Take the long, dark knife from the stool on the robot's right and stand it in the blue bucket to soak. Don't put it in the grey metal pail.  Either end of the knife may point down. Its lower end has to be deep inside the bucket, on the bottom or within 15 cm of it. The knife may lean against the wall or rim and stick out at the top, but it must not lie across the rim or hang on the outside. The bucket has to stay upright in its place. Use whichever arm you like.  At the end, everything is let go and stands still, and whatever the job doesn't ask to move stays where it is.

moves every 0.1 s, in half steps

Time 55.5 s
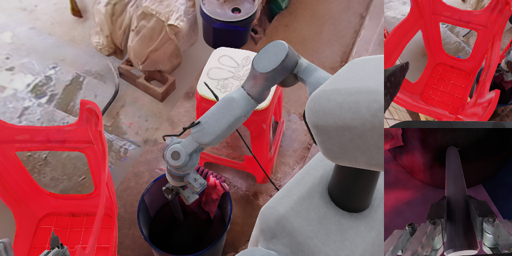C556 R485828397487599504431494428025e559706434 L436661302471559575593498537102e547606252

R507536502e513546493
R506528497
R504522499
R501518499
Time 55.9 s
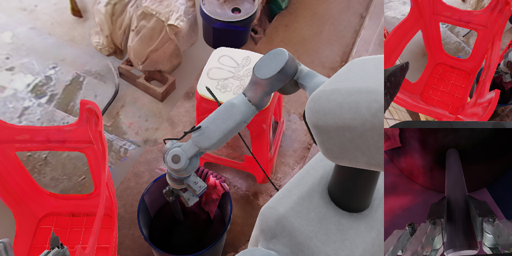C556 R486833397487599504430494429025e561711433 L436661302471559575593498537102e547606252

R504518499e509528495
R506518500e511530495
R506518497
R504514499
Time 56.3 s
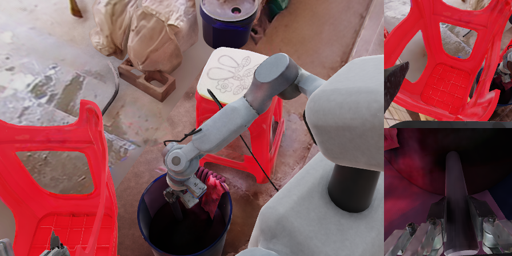C556 R486836397487599504430494429025e562715432 L436661302471559575593498537102e547606252

R503510500
R503506497e506512497
R503504497
R506504497
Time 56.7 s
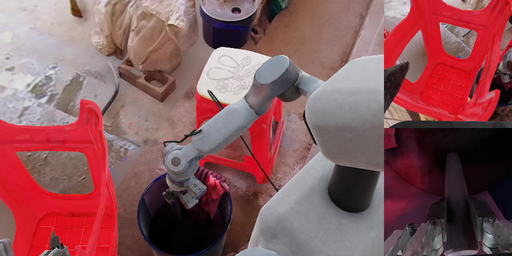C556 R485836397487599504430494428025e562716432 L436661302471559575593498537102e547606252

R506504500
R506504500
R506502500
hold
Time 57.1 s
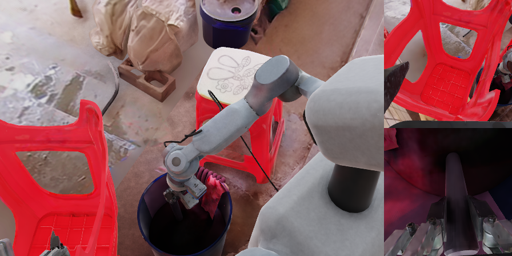C556 R486836397488599504430494428025e563717432 L436661302471559575593498537102e547606252

hold
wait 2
R500506500
R499510501
R497514503
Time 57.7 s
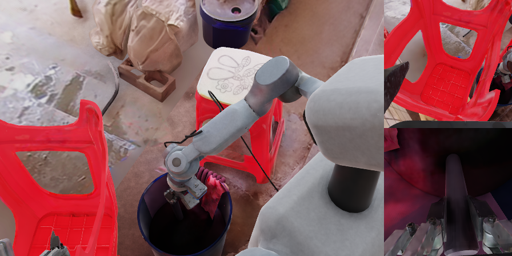C556 R486838397488599504431495428025e563717431 L436661302471559575593498537102e547606252

R497508500
R497510500e509522495
R496510501e509526492
R497514500
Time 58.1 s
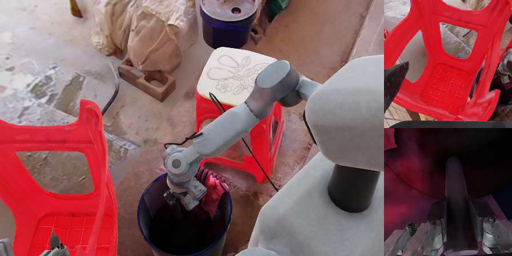C556 R486840397488599504431495428025e564720430 L436661302471559575593498537102e547606252

R497508503
R496508501
R496512498
R497516497
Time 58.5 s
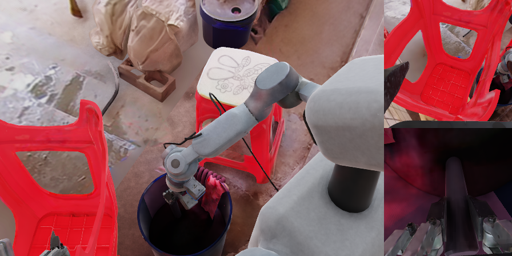C556 R485841399487599505430495428025e563721430 L436661302471559575593498537102e547606252

R500500500
R500500500500500500490
hold
hold
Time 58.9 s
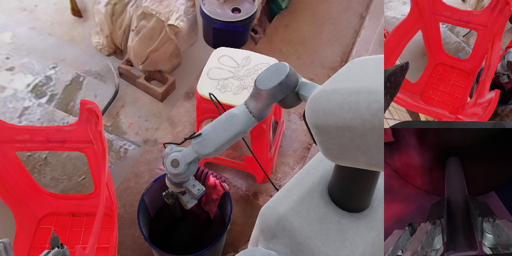C556 R485841399487599505431495428025e563721430 L436661302471559575593498537102e547606252

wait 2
R497500500500500500518
R500500500500500500518
R500500500500500500517
R500500500500500500506
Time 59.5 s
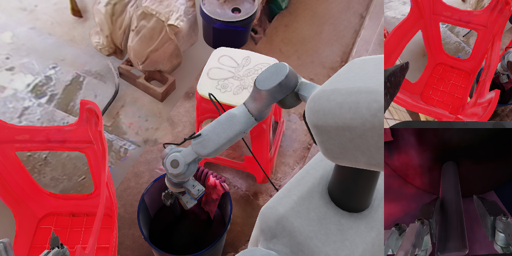C556 R484841399487599505431495428041e563721430 L436661302471559575593498537102e547606252

hold
hold
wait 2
R506480494
R510458488
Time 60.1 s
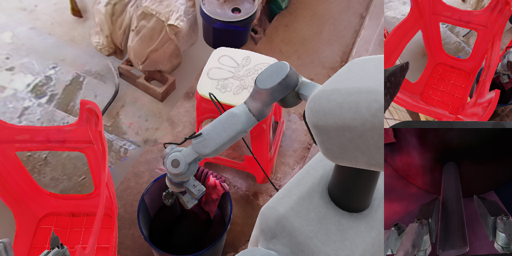C556 R485839398487599506430495428042e564720431 L436661302471559575593498537102e547606252

R516424476
R519402468
R518388464499498501509e528472529
R516388465499498501509e523472525
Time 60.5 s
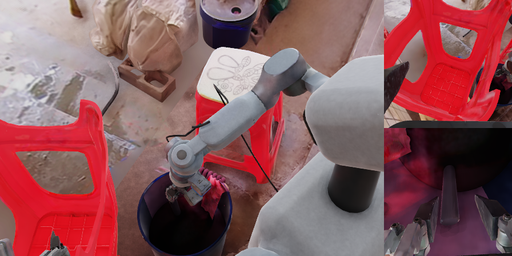C556 R489821394488599506430496429046e568714436 L436661302471559575593498537102e547606252

R511388471499500501531
R506384480499498501526
R503382489500498503540
R502384493500500503532
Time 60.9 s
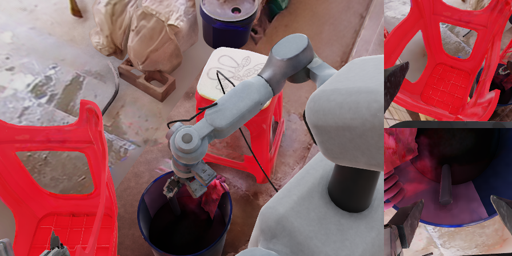C556 R491798390488599505430495429085e569705440 L436661302471559575593498537102e547606252

R499428493500498503522e494444511
R497472497501498501509e493464504
R506500503
R504502499
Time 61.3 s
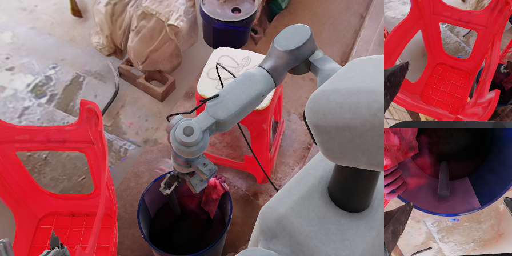C556 R491792390487599505431495428101e569699441 L436661302471559575593498537102e547606252

hold
hold
hold
hold
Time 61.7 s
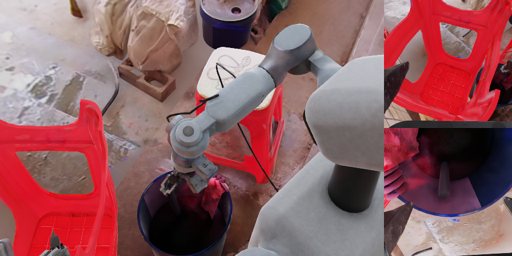C556 R491792390487599505431495428101e569699441 L436661302471559575593498537102e547606252

hold
hold
hold
hold
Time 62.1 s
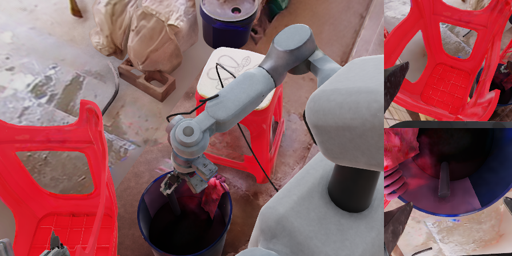C556 R491792390487599505431495428101e569699441 L436661302471559575593498537102e547606252

hold
hold
hold
hold
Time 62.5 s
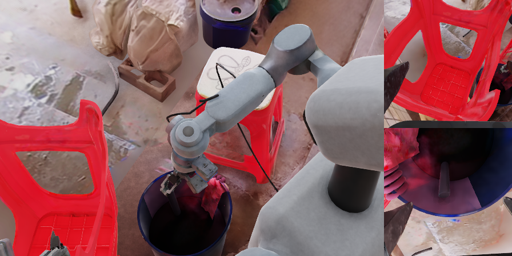C556 R491792390487599505431495428101e569699441 L436661302471559575593498537102e547606252

done
